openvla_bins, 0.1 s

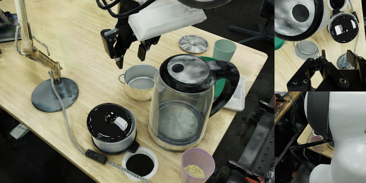R -15 -72 551, -12 62 78, -84 35 -41, 55. Camera 587, 0 -68 -74

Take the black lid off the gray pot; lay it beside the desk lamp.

121 137 129 126 133 134 157
